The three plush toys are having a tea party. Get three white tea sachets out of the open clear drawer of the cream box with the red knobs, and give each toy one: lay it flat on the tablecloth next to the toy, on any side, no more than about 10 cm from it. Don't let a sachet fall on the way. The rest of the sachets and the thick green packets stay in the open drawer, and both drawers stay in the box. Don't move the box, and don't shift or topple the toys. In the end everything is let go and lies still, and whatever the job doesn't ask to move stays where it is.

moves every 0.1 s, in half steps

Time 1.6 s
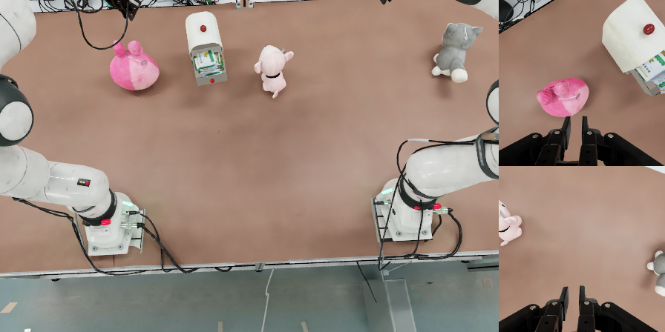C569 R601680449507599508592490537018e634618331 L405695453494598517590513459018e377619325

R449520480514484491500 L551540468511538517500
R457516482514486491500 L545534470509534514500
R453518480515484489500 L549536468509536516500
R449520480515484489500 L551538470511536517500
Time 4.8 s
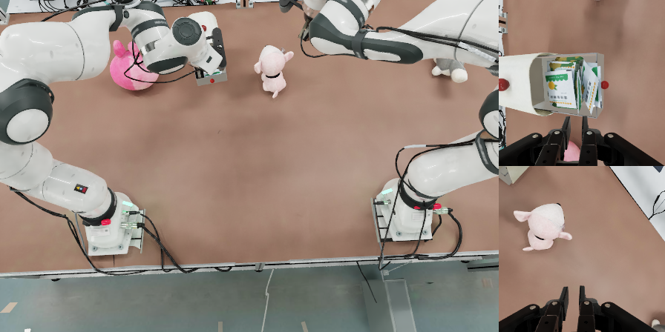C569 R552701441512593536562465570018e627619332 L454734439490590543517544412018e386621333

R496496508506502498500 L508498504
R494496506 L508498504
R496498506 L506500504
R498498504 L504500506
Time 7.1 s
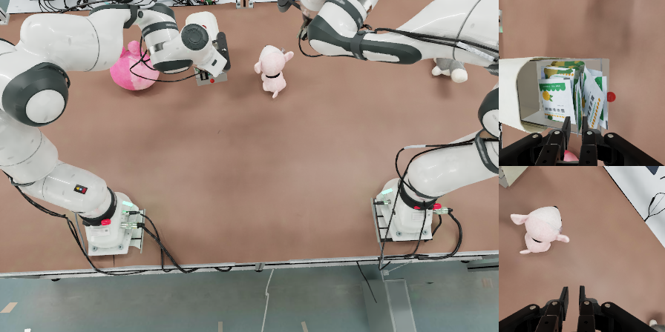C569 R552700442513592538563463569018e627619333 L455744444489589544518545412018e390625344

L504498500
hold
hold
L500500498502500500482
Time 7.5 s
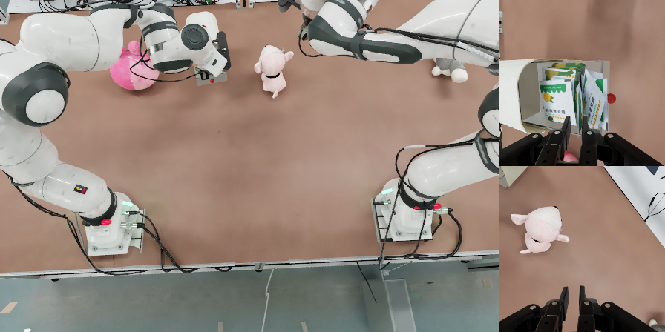C569 R552700442513592538563463569018e627619333 L456744445490589544518545413018e390625344

L500500498500500500482
L500502496500500500482
L498502496
L498502496
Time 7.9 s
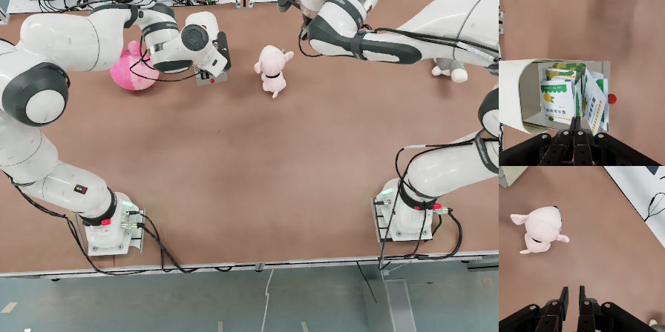C569 R552700442513592538563463569018e627619333 L456743445490589544518545413001e390625343

L498502496
L501478484
L503452472
L506428460
L504408450
L496384446
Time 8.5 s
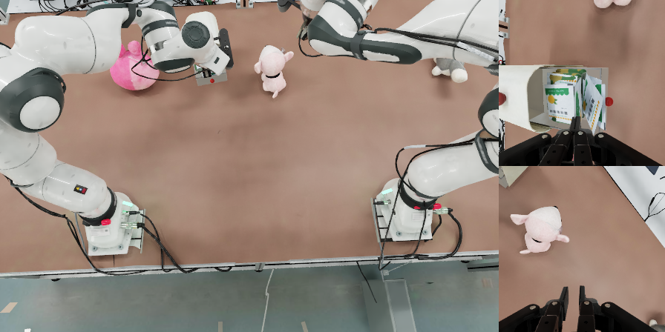C569 R552700442513592538563463569018e627619333 L459737442491589545519546413001e389623339

L490370444
L484400453
L482434463
L481472473
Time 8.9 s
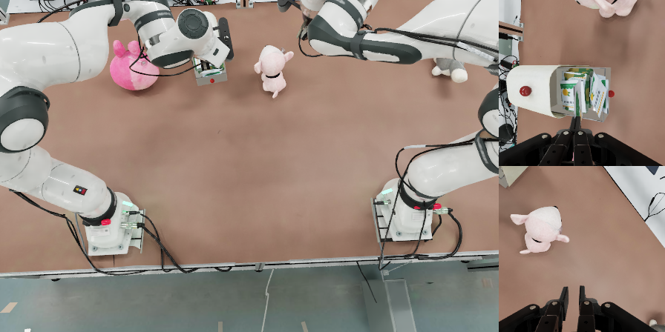C569 R552700442513592538563463569018e627619333 L460722438491588547519548414001e386621330

L483498477494502504499
L485506479492502504499
L487502481492502502499
L489498485
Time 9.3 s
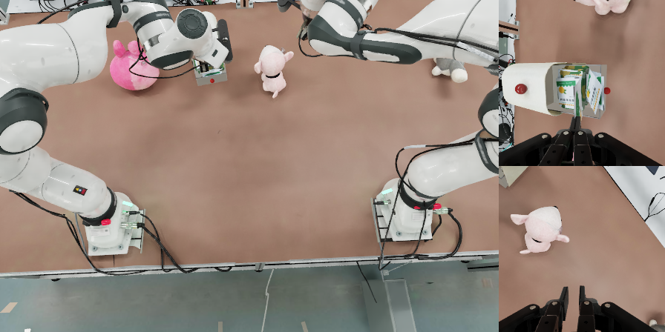C569 R552700442513592538563463569018e627619333 L459723437490589544519545413001e386621329

L490492490
L490490494
L492490498
L494494500
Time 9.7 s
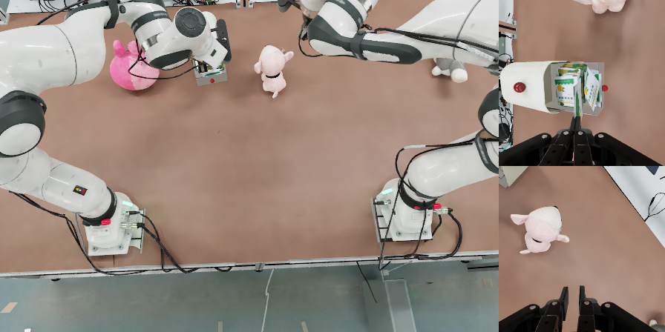C569 R552700442513592538563463569018e627619333 L458722435490589544518545412001e385620327

L496498500
hold
L500504502
L502502504
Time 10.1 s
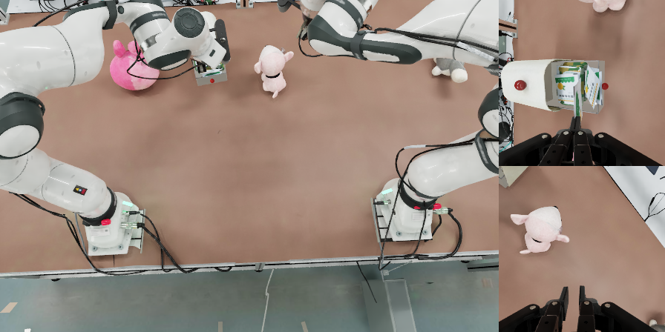C569 R552700442513592538563463569018e627619333 L457722435490589544518545413001e385620327

L504502502
L506502502
L506502502
L506502502
L504502502
L504502502
L504502504
L504502504
L504502502
L504502502
R474512495502492498500 L476490501506514498499
R448522492506484496500 L448480502512526497499
R446524494506486496500 L442480497512524499499
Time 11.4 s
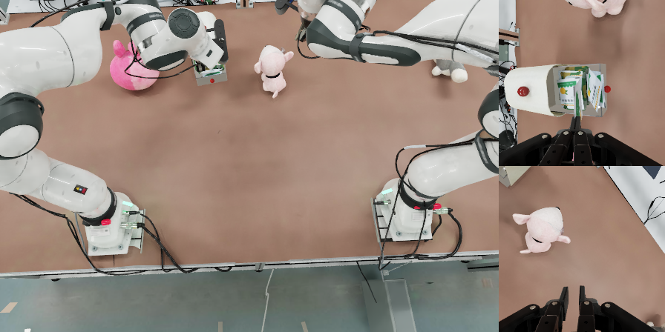C569 R549700441513591540559461570018e626619333 L457722437495588546512547412001e384620325

R428536493508482496500 L414474490516528499499
R418544498508480496500 L405470482520532499499
R432538503506484498500 L423474479516526499499
R424542501506484498500 L415480476516528497499
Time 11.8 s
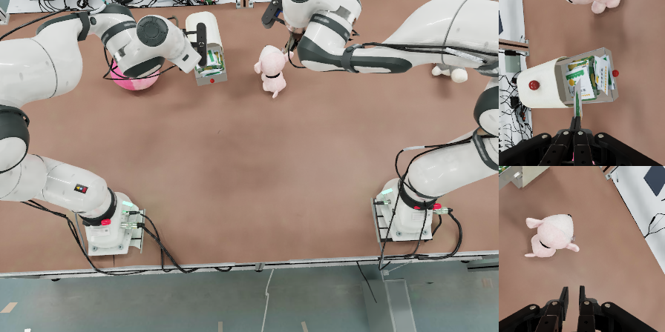C569 R541704438513588545550455574018e624620336 L446719438504585553500553415001e379619317

R416542502508482498500 L413486474518534497499
R428534505506486500500 L431490477514528497499
R418538500506484500500 L423498475514530497499
R412540500506482498500 L423500475516534497499
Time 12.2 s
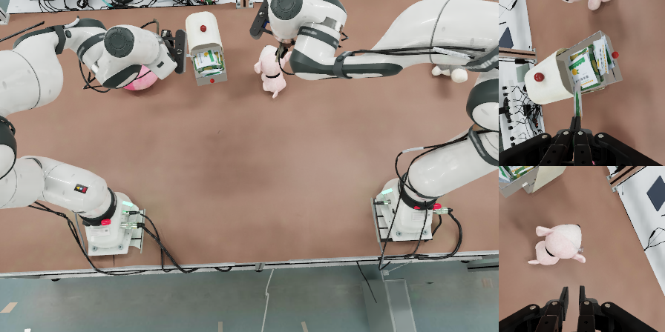C569 R532708438511586550542450576018e621621340 L435718439514580559488560421001e374619311

R428534503506486500500 L445500474512528497499
R420540498504484500500 L439514471514530495499
R414542500506482500500 L439522469514534495499
R426536501504484500500 L453520470512530497499
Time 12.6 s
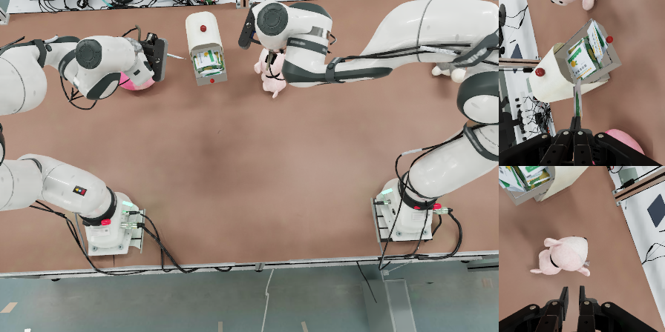C569 R522712437509583554534446577018e617623345 L425720438524575562478567429001e368619310

R424538499504484500500 L453538470510530496499
R426538499504484500500 L461550472510532496499
R424538499506484500500 L463560474512534497499
R422540497504484500500 L463578480510532496499
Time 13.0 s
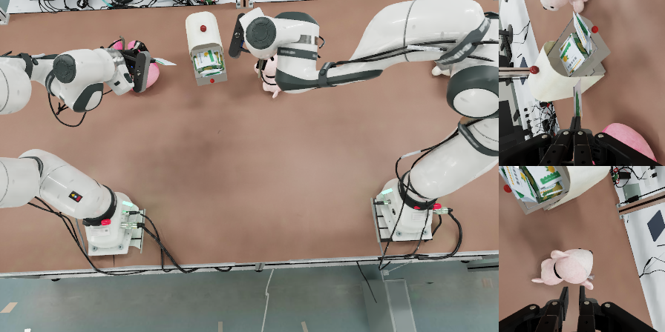C569 R514715436507581558526442577018e613625349 L415725436534569563470572438001e361620315

R420542494504484500500 L467592485508532498499
R420542494504484498500 L470602489508530500499
R436534497502488500500 L484584493502524506499e561508623
R456528500500494502500 L500562502502518504499
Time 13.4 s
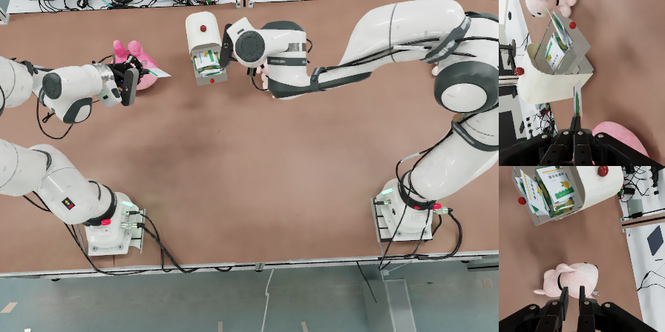C569 R505719435503579561519440577018e609628353 L408737434542566562466575443001e362621329

R456526500500494500500 L500560506506522504499
R448528500504490498500 L494564506510526500499e345560573
R436534495504486498500 L478582499510530496499e284590577
R444536494502490498500 L481590487504526492499e279594568
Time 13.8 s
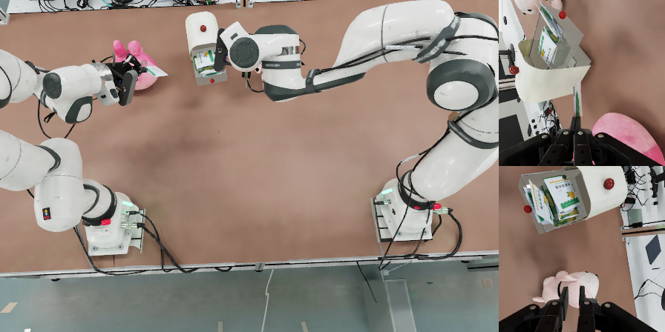C569 R499721434501578563514438577018e606630356 L404738438541564565457576452001e358623336

R442538493502490498500 L481618471501530486499e244626575
R440538495504488498500 L490640462497534482499e229658572
R434540495506486496500 L500650456495536478499
R446536496504490498500 L522612465495530476499
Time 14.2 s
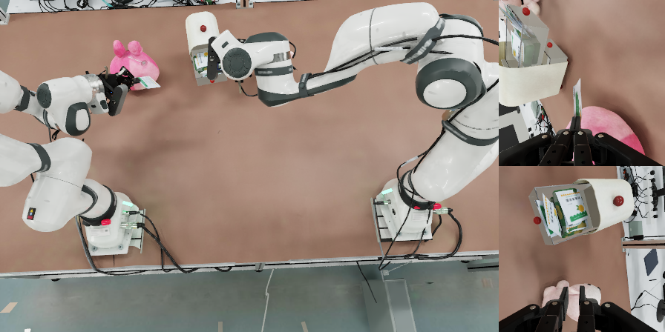C569 R492724433498576565507435576018e602633358 L394754435548564560451576457001e333635342

R444538496504490496500 L525590483501528476499
R440538497504488496500 L514578501507528482499
R434540497506486496500 L498580508511528488499e355676472
R420548494506482494500 L501580512508520490499e392654491
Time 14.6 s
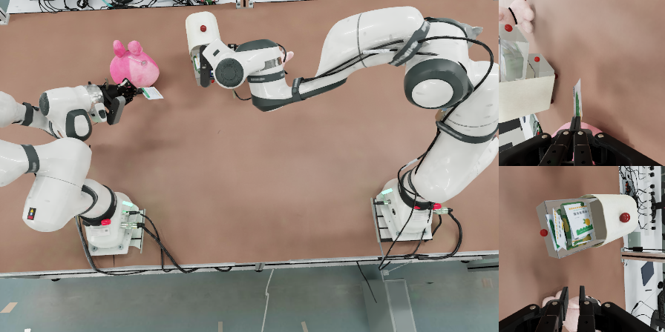C569 R485727432494573568501432573018e597637360 L393767433557562554450578463001e313654343

R410554492508480492500 L515576513509514488499
R428548495504484494500 L532554505507510488499
R422550495504482492500 L540544502504510490499
R418550496506478490500 L540536502502508494499
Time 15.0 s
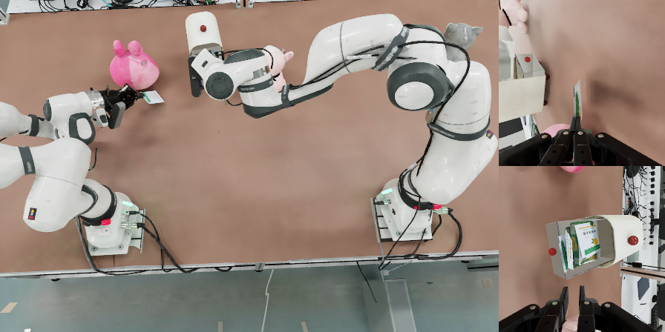C569 R474732431490571570494429570018e591643362 L392775434560559554452581466001e304667343

R434540499506482492500 L534524503502506496499
R454534498502488494500 L528516503502506496499e495532520
R474526501500494496500 L526510501502506496499e493528512
R486516503 L524508499502504496499
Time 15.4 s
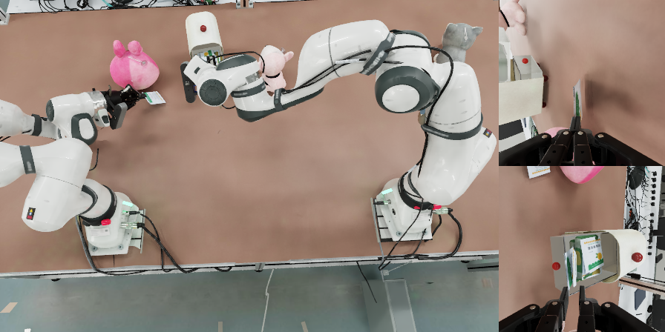C569 R468735430488570571489428569018e587647363 L393776435561559554451581467001e305668345

R492512504 L524508499502504496499
R494512500 L524508497500504494540e490528506
R494514498 L524508497500504494540e490526506
R494514498 L518508499500502496540
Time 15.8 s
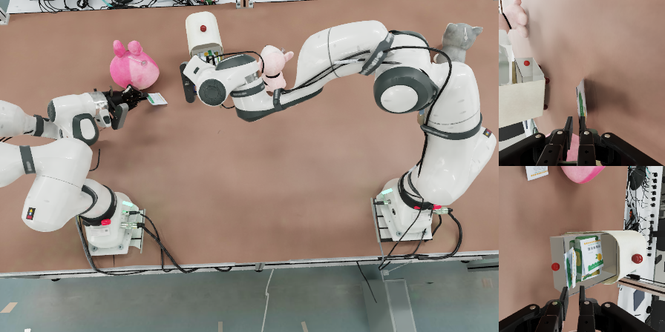C569 R468735430488569571488428568018e586648363 L395777435562557553452582468019e304670346

R494510498 L512506501500502498539
R496504500 L504504502500502500527e498508500
L498498502502500502515
R500496502 L494496502
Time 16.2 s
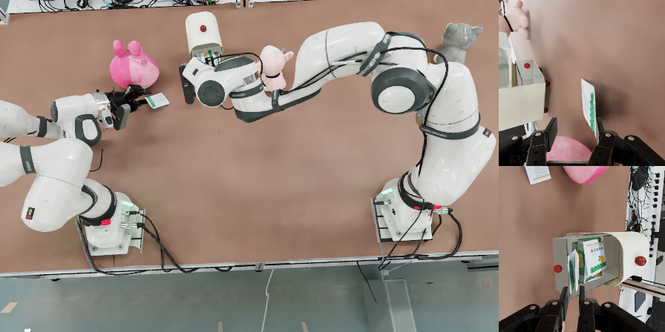C569 R467737430488570571487428569018e585649364 L396778435563556553453582469052e303672347

R502496500 L494496500e500494494
L494496498e500494494
L496496498
L498494496
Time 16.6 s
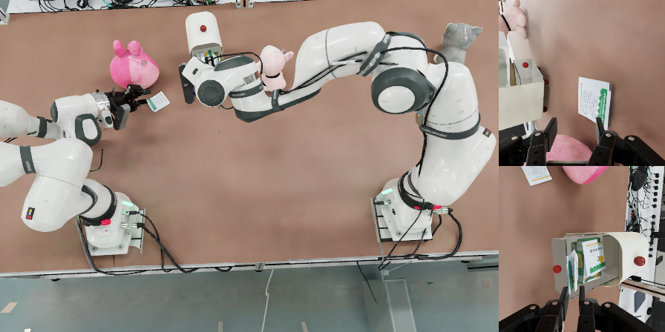C569 R467736430488570571487428569018e585649364 L396778435563557553452582469052e303672347

L500492496
L500494494
L500494492
L485494483
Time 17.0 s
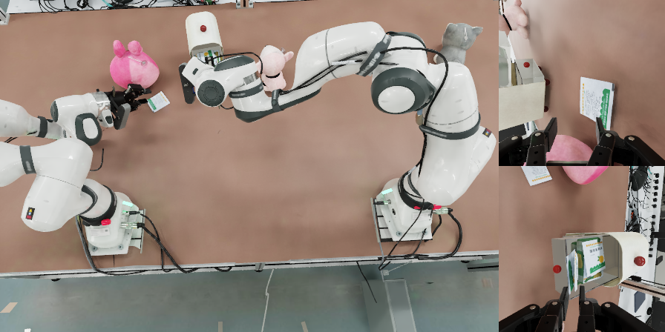C569 R467736430488570571487428569018e585649364 L396778435563557554452582469052e303672346

L469492475
L455484468
L450476462
L457450466
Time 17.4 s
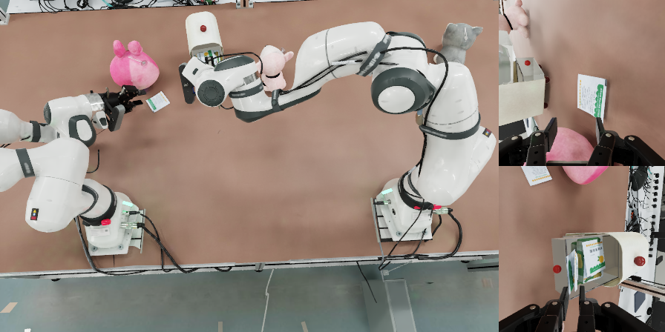C569 R467736430488570571487428569018e585649364 L391775432562557554452582468052e300671337

L469434473e474500365
L483428481e483502377
L495448486e488508413
L498460492
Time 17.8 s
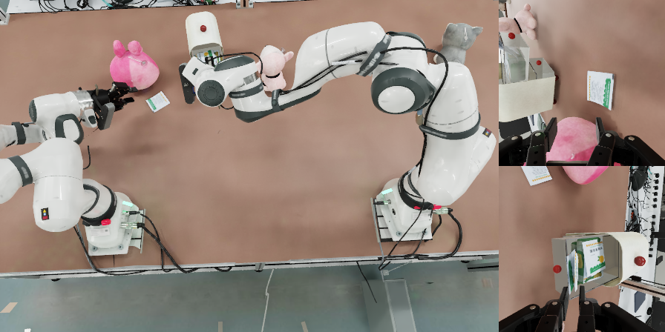C569 R467736430488570571487428569018e585649364 L387765429562557554451582470052e298670320

L500470498
L504470498496500496500
L504470498496500494500
L502474498496500494500
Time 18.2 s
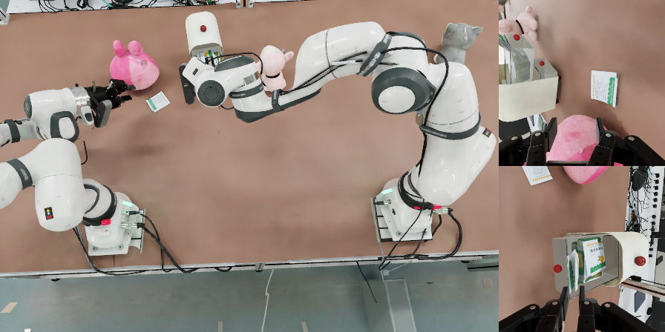C569 R467736430488570571487428568018e585649363 L387761429561559553449581470052e298669314

L500476500498498492500e490532452
L500478500498498492500e492532460
L502480500498498494500
L504482498
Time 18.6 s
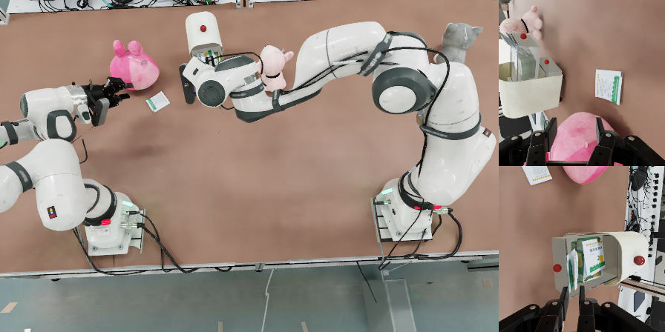C569 R468736430488570571487428568018e586648363 L386757428561558554451581469052e298670309

L504488500e491532472
L502494500e491534476
hold
L502498502498500494500
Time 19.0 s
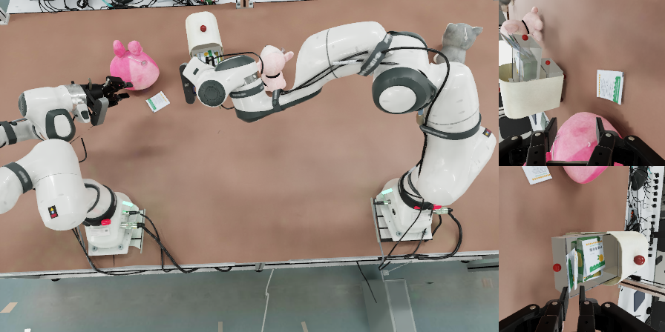C569 R468736430488570571487428568018e586648363 L386756428561558553450581469052e298670307

hold
L502498504e491530486
L500496506e492526490
L500498508
